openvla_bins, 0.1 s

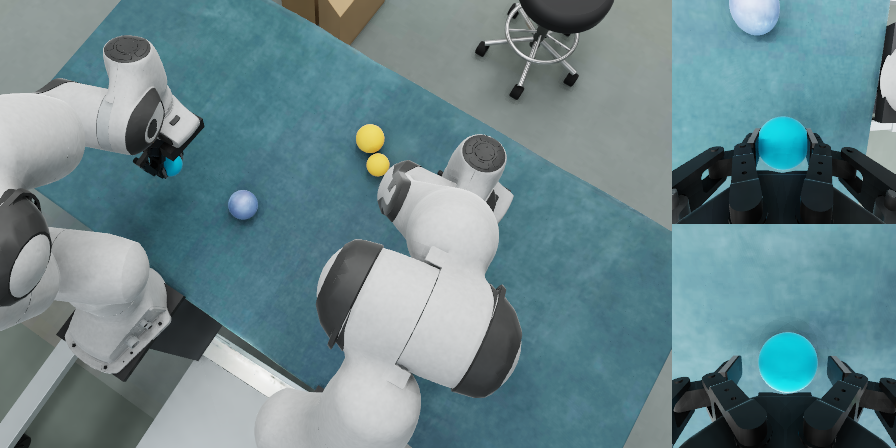R 232 -22 1269, 0 27 96, -54 81 -23, 85. L -336 -124 1228, -5 45 89, -53 75 -40, 41. Camera 1264, 0 -27 -96

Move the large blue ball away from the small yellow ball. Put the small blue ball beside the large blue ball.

131 127 117 128 128 128 254 140 131 127 129 129 128 60
